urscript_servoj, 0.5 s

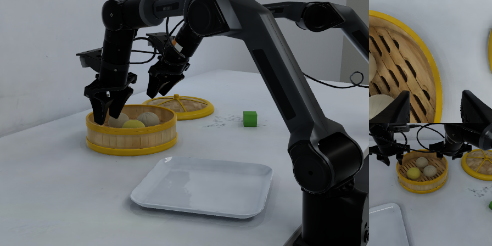R joints 34 134 -126 -21 56 43, 520 -18 100, 51 5 -86, 0 -100 -5, 41. L joints -14 126 -115 3 65 -14, 507 186 92, 27 -4 -96, 0 100 -4, 41. Camera -192 984 387, 51 -81 -29, -85 -53 0
servoj([0.5861, 2.3416, -2.2010, -0.3689, 0.9856, 0.7528]) # right
rq_move(149) # right
servoj([-0.2489, 2.1940, -2.0033, 0.0474, 1.1355, -0.2411]) # left
rq_move(150) # left

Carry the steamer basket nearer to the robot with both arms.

rq_move(152) # right
servoj([-0.2660, 2.2574, -2.1261, 0.0934, 1.1880, -0.2723]) # left
rq_move(149) # left
